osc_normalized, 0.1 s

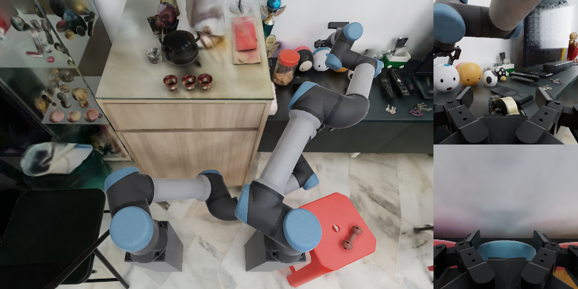R 979 -582 237, 64 0 -77, 0 -100 0, 74. L 552 -523 234, 66 -75 7, -75 -66 0, 85. Camera -152 18 1104, 51 -2 -86, 0 -100 2

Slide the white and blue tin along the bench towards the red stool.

[0.001, 0.000, -0.004, 0.000, 0.000, 0.000, -0.74, 0.000, 0.000, 0.000, 0.000, 0.000, 0.000, -1.00]
